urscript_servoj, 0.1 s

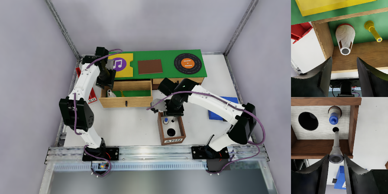R joints 51 86 79 -76 -6 -44, 170 -109 162, -3 17 -98, 100 9 -1, 27. L joints -7 98 96 -71 -1 1, 338 264 177, 26 -2 -97, -15 -99 -2, 45. Camera -178 35 956, 50 1 -87, -1 -100 -2
servoj([0.8862, 1.5019, 1.3816, -1.3196, -0.1072, -0.7644]) # right
rq_move(181) # right
servoj([-0.1305, 1.7171, 1.6691, -1.2440, -0.0252, 0.0157]) # left
rq_move(129) # left

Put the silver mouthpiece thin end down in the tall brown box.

servoj([0.8961, 1.5015, 1.3849, -1.3149, -0.1052, -0.7510]) # right
rq_move(255) # right
servoj([-0.1308, 1.7063, 1.5564, -1.1505, -0.0235, 0.0107]) # left
